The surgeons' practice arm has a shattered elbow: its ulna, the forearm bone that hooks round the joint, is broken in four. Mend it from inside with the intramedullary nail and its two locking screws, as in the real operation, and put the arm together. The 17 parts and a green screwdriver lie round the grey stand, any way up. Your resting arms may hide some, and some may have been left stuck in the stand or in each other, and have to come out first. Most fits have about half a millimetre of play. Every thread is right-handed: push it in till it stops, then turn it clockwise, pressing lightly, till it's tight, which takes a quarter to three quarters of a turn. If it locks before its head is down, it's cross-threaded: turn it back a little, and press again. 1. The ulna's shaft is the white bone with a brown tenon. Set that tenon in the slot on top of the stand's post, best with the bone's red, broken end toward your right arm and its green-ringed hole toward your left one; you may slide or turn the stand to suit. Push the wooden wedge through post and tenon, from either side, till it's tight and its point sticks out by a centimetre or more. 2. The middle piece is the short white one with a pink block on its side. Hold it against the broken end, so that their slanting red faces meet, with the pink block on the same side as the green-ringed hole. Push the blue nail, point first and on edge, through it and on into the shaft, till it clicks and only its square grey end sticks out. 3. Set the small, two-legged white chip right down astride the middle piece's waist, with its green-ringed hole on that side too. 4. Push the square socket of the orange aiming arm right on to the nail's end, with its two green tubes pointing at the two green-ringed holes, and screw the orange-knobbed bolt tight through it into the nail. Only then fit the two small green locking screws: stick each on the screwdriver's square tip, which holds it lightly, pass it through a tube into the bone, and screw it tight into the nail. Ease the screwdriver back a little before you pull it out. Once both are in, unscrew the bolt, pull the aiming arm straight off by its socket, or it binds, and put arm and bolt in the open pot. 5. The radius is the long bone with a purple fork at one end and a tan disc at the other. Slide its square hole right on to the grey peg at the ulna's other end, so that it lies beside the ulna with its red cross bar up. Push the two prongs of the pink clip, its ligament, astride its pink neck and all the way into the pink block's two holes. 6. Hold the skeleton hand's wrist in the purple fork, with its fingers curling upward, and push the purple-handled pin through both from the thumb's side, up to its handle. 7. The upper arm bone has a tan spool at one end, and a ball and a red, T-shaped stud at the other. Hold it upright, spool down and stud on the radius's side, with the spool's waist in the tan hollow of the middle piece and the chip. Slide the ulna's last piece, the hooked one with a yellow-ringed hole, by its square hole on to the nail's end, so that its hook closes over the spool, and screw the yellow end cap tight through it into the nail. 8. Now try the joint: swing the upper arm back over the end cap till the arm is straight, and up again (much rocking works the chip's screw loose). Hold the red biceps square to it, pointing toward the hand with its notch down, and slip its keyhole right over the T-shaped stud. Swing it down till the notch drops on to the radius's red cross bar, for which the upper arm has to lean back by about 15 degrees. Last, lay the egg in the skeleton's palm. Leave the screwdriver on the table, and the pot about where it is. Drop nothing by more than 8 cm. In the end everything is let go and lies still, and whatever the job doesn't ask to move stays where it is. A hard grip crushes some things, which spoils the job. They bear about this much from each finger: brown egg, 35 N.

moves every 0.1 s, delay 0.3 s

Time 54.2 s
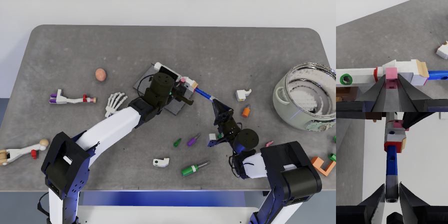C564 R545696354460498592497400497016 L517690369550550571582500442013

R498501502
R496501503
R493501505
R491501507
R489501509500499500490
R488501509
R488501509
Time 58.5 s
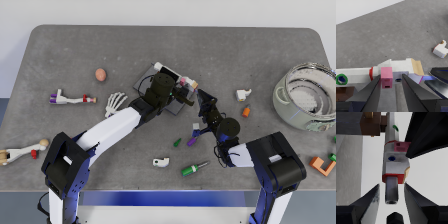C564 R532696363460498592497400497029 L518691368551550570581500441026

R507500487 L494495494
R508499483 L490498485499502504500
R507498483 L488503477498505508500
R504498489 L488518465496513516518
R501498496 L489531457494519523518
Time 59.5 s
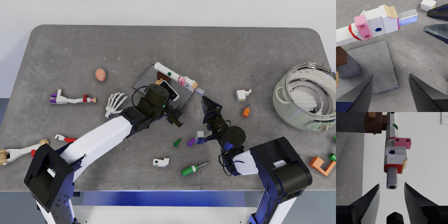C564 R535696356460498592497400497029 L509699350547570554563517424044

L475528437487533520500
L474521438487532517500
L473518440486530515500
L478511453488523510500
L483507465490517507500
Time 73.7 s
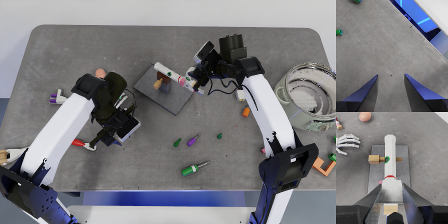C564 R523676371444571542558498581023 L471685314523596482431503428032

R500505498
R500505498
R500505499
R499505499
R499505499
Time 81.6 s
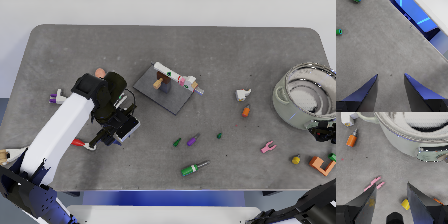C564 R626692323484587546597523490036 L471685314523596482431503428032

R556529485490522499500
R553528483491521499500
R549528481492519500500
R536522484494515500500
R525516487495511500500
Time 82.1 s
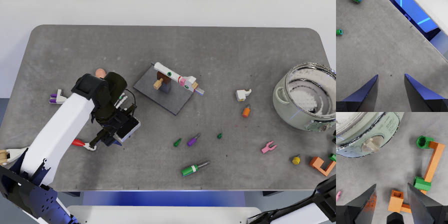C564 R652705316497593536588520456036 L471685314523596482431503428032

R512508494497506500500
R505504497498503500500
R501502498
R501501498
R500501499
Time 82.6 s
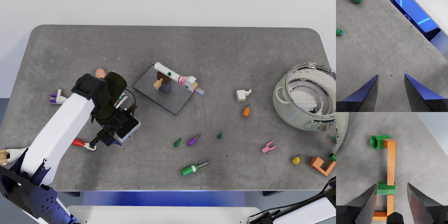C564 R665713311503596529578516440036 L471685314523596482431503428032

R500502498
R500502499
hold
hold
hold
hold
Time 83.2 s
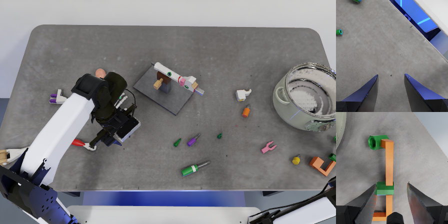C564 R666713311503596528578515439036 L471685314523596482431503428032

R500505502
R499510503
R499518506
R499521506
R500520507501500500500
R500512504
R500510504
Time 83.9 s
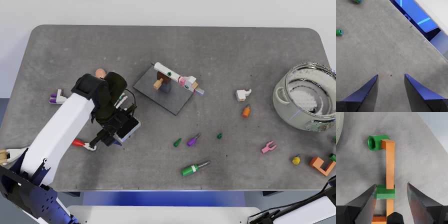C564 R665717312503596528578515439036 L471685314523596482431503428032

R500510504
R499511504
R499510503
R499509503
R499507502
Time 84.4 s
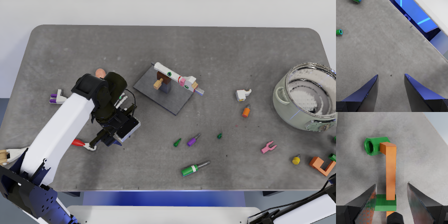C564 R665722314503596529578516439036 L471685314523596482431503428032

R499507501
R499507501
R499506501500500500464
R499504501500499500464
R499502500500499500477
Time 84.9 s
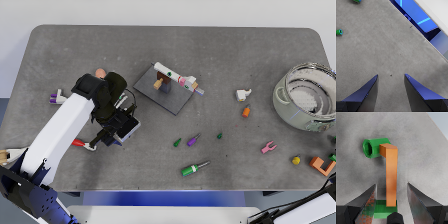C564 R665725315504596529578516439036 L471685314523596482431503428032

R499502500500500500489
R499502500500500501489
R499502500500500501489
R499502500
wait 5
R499496500 L502497499504502504500
R498492500 L504494499508503508500
R489483498499503503490 L510483500519506513513
R481474497498505505490 L513473502528507516513
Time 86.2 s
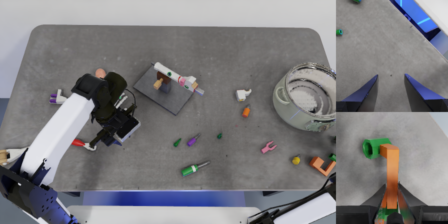C564 R665726315503596529578516439012 L471685314522596482431503428032

R466468495496510508490 L520466506535505514508
R454468492494515511490 L524465510538502511500
R443471486491518513490 L535478515537499506500
R440474481489520514490 L545491519534498502500
R441475477487520513490 L555506518531497498500
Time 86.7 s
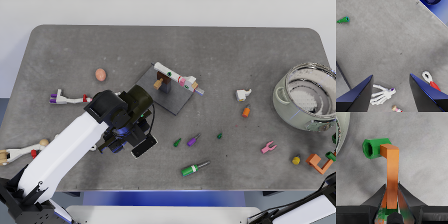C564 R656718314497597526571520433012 L478675313502599517421512439045

R442475475487520512490 L561513514530497495500
R442477473486520511490 L562515505530497491500
R443478473485520511490 L561514499529497487500
R444484485487518511490 L550514502524497487500
R445489497489517511490 L539515509519496488500
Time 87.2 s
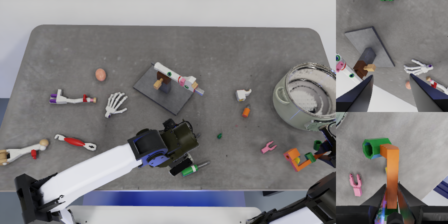C564 R629707306482598512545519413012 L501677316499579561419536453045

R444495513491515513490 L523511516512497491500
R443498522492515515490 L512508519507498494500
R440499524491514515490 L506501513504499496500
R438498521490513515490 L503499506503499498500
R436497516487513514490 L502498502
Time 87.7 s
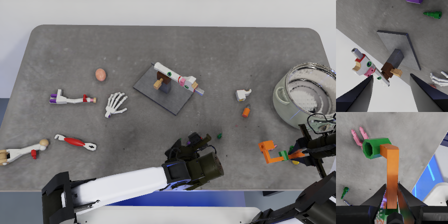C564 R603703306465594501521509403012 L518687318506559581426557464045

R436497512485513514490 L502498501
R435495505482512513490 L502498501
R435494500480511513490 L502498501
R435493494477510511490 L501498501
R435492490475510509490
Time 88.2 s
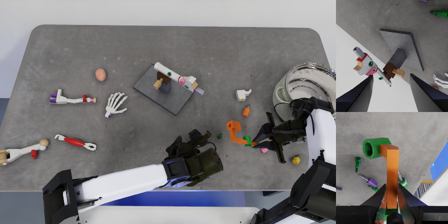C564 R573704315444582492504493400012 L519687320507557582427559465045

R439491485475508507490
R443490482475507506490
R459491483479506504490
R470491487484505503490 L502501498
R486493492491504501490
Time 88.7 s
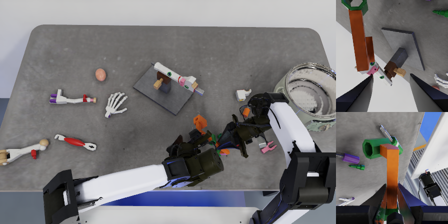C564 R543702312430566473497460409012 L519687321506556583428560465045

R495495495495502500490
R500496497
R500495498
R500495498
R500495497
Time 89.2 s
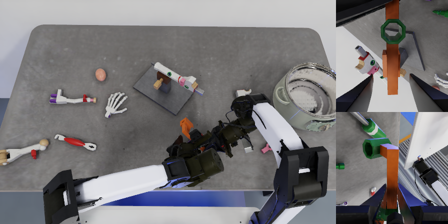C564 R533701309427559465495445417012 L519687320507556583428560465045

R500495498
R500497499
hold
hold
hold
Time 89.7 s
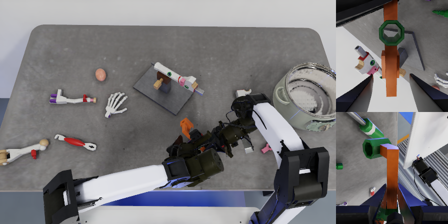C564 R533700308427558465495444418012 L519687320507556583427560465045

L501503504
L501505508
L502508513
L502509514500501501500
L502510513
L501507508
L501506507
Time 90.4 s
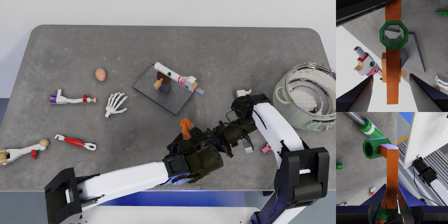C564 R533700308427558465495443418012 L520689323507556582428560465045

L501506507
L501506508
L500506507
L500504505
L500504505
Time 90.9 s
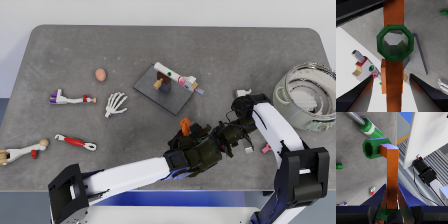C564 R533700308427558465495443418012 L520692327507556582427559465045

L500504505
L500504504500500501460
L500503502500500501460
L500501501500500501468
L500501501500500501475
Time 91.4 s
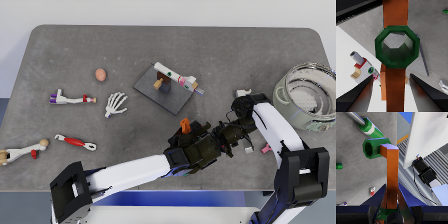C564 R533700308427558465495443418012 L520693330507556582427559465039

L500501501500500501475
L500501500500500501475
hold
hold
hold
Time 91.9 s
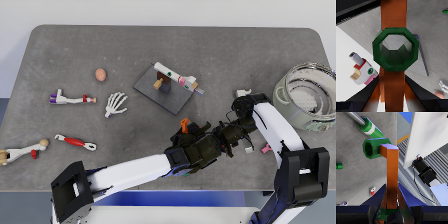C564 R533700308427558465494443418012 L520693330506557582427559465026

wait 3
R500500500500500500514
R500500500500500500514
R500500499500500500511
L500497501
R501501500 L500496501
R502502500 L501496501
R502502500 L501497500
R505499502 L501498500
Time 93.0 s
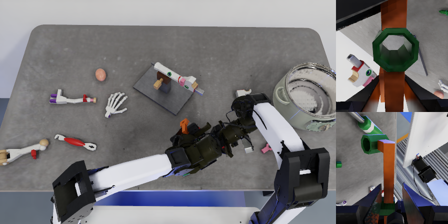C564 R533699308426558465495444418024 L520695330505557582426557465026

R507496503 L500498500
R512490506502499499500 L493493502501499499490
R516486508504497499500 L486488504501499498490
R517484510512493497514 L470479506502497498490
R516484511519489495514 L459472507503495497490
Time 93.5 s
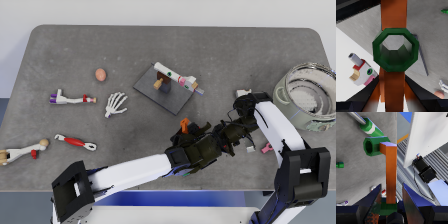C564 R534699309427558465494444418024 L520694330506557582426558465026

R513482514527485492515 L451468506504494496490
R511481516532482490509 L447469505505493496490
R510477518535481489505 L455478502504491491490
R510475521536481488500 L465486500503489485490
R510470523537482487500 L482498497500486475490
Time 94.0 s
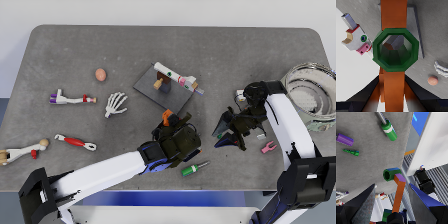C564 R541691315436572473503467405042 L503682332504553585433564463026

R510466525538483486500 L493505497498483467490
R509466528536482485500 L502510496496482462490
R507469530535481484500 L503511497495480459490
R499485537531477482500 L504511496495479458490
R492497543527474480500 L504511496495479459490
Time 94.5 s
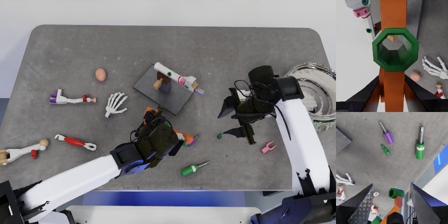C564 R545677323456590504528518406045 L491678332503551586465581453026

R486508546523473479500 L505510496494478459490
R483511545521473479500 L505510496494478459490
R485507536517479484500 L505510496494478459490
R489503528514484488500 L505511496493478460490
R495498517509492494500 L505509496493477460490
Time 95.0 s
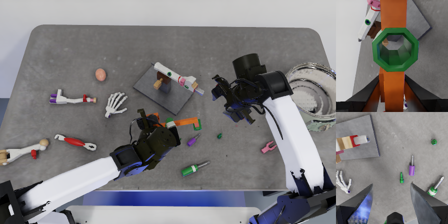C564 R543675339476593526567536435045 L493683330507555583532578446026

R497496511506496497500 L504510496492476460490
R499495508504499499500 L503510495491476460490
R499496507504499500500 L503509495491476461490
R499497506504499500500 L503509496491476461490
R499497506504499500500 L503509496491475462490
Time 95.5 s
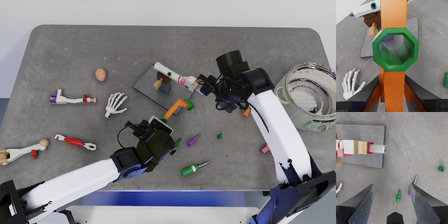C564 R539677346483593533581532452045 L494688328512559580585536461026

R499498504 L506508498491476463490
R500499502 L509508500491477464490
L523506509493482465490
L534503518496486467490
L546498529501491467490
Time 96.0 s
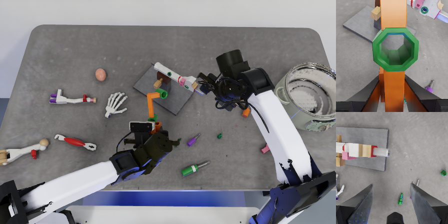C564 R539676348483592536582534453045 L496693326518561577597478495026

L553494535504494467490
L557493538506496466490
L557493539506497464490
L554494538507499462490
L551495537507500461490
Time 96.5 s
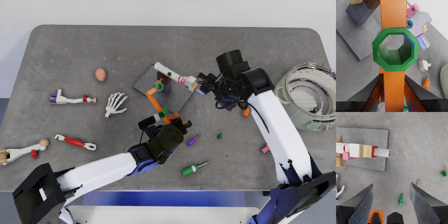C564 R539676348483591537582534454045 L514695337534551579573433511026

L543497532507501461490
L536498527507503462490
L523499518506503471490
L514498511505503479490
L507497505504501489490
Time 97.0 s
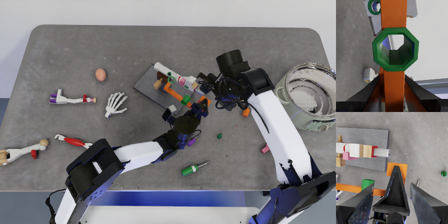C564 R539676348483591537582534454045 L538697353554517583523403505026

L503499502502501496490
hold
L500503500
L500503500
L500503500
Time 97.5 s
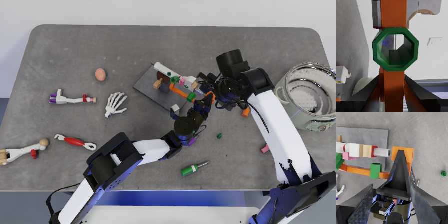C564 R539676348483591537582534454045 L543696357558499582499400500026

L500503500
L500502500
L500502500
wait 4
L498501500501500498490
L496502501502500497490
L497502501502500497490
hold
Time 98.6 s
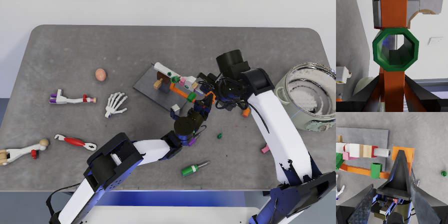C564 R539676348483591537582534454045 L543697358558499582499400499026

hold
hold
hold
hold
L500499500
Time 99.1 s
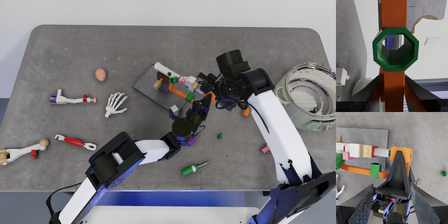C564 R539676348483591537582534454045 L542697358558496582497400497026

L499499500
L497500501501500499490
L495499503
L494499504
L494500504
L495500503
L496499503
L495498504
L495498504
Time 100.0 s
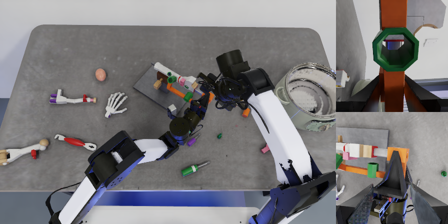C564 R539676348483591537582534454045 L540698359558495581496400496026

L496498503
L497499502
L497499502
L497498503
L497499503
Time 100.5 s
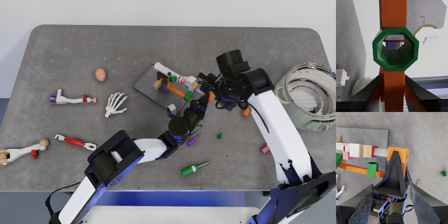C564 R539676348483591537582534454045 L540698359559495580496400496026

L497500502
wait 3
L501501499
L502500499
L504500497
L506500497
L506500497
L507500496
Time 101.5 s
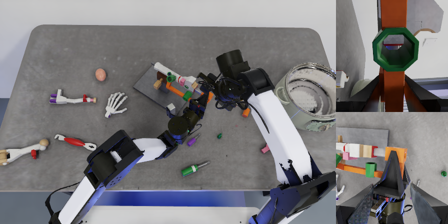C564 R539676348483591537582534454045 L539697359558494581496400496026

L507500496
L507501496
L506501496
L504501497
L504501498
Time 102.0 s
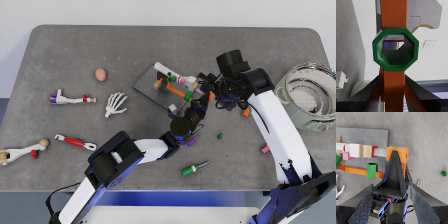C564 R539676348483591537582534454045 L540697359557495582496400497026

L504501498
L504500498
L503501498
L503500498
L502500499
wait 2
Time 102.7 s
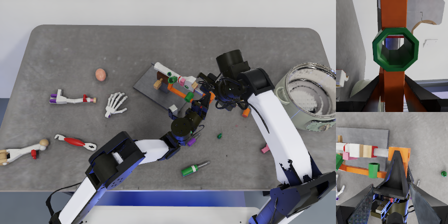C564 R539676348483591537582534454045 L541697358557495582496400497026

hold
hold
L500499499
L500500499501501499490
hold
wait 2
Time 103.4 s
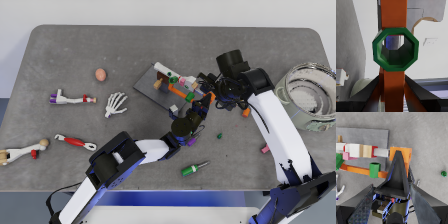C564 R539676348483591537582534454045 L542697358558494581496400496026

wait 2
L498500501
L497500501
L497500502
L497499502
L497498502
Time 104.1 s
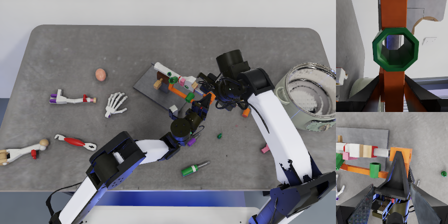C564 R539676348483591537582534454045 L541697358558494581495400496026

L496498502
L496497503
L496497503
L496496503
L496496503
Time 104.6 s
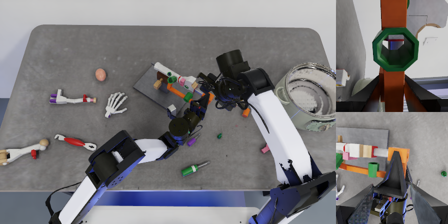C564 R539676348483591537582534454045 L540698359559494581496400496026

L496496503
L496496503
L496496503
L496496503
L496495503
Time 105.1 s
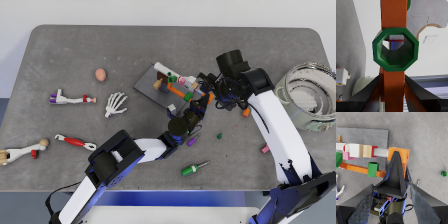C564 R539676348483591537582534454045 L540698359560494580496400496026

L496496503
L496497503
L497499503
L497499503
L497499503
L497499503
